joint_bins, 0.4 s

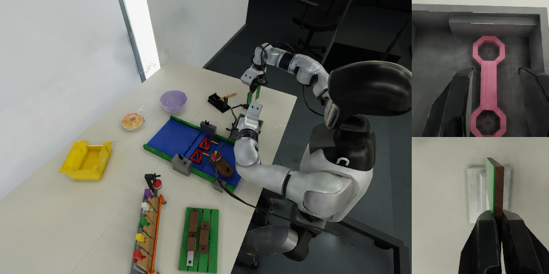R joints -87 -71 77 49 15 1 88, 318 -322 129, 2 10 -100, 97 -25 -1, 5. L joints -84 5 -70 23 -58 43 -18, 259 -186 58, 1 -72 -69, -100 -3 1, 29. Camera 143 435 701, 31 -56 -77, -88 -48 0

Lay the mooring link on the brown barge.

128 131 135 142 133 116 126 0 133 126 123 135 133 120 125 93
